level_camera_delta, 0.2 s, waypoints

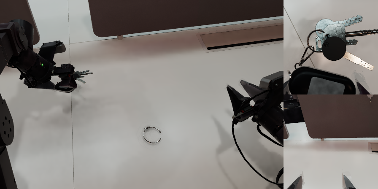R 241 512 468, -51 0 86, 85 15 50, 47. L -226 588 542, 37 89 27, 92 -32 -23, 72. Camera 683, 0 75 66, 100 0 0

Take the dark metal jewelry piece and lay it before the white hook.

R467495510503486504499 L530482496490493480459
